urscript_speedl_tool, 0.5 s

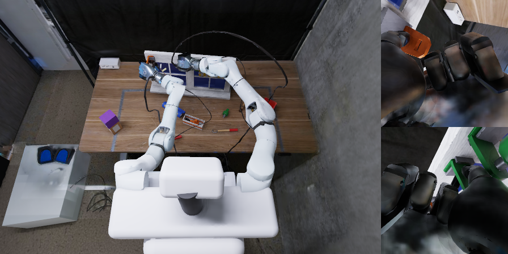R -49 1007 936, 2 64 77, 98 16 -15, 8, tips -17 -152 239, -18 -168 239, -5 -142 145, 20 -138 143, 37 -147 131. L -269 1012 967, -8 46 88, -100 2 -10, 7, tips -38 158 226, -38 174 224, -20 155 132, 0 156 130, 15 166 116. Camera 1308, -1 89 46, 100 2 0

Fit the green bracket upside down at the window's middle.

speedl(in_tool([0.006, 0.002, -0.008, 0.00, -0.01, 0.00]), a=5) # right
rq_move(195) # right
set_thumb([-0.005, 0.010, 0.005]) # right
set_index([-0.003, -0.012, 0.005]) # right
set_middle([0.000, 0.000, 0.000]) # right
set_ring([0.000, 0.000, 0.000]) # right
set_little([0.000, 0.000, 0.000]) # right
speedl(in_tool([0.009, -0.002, -0.006, 0.01, 0.01, 0.00]), a=5) # left
rq_move(195) # left
set_thumb([-0.005, -0.012, 0.006]) # left
set_index([-0.003, 0.010, 0.004]) # left
set_middle([0.000, 0.000, 0.000]) # left
set_ring([0.000, 0.000, 0.000]) # left
set_little([0.000, 0.000, 0.000]) # left
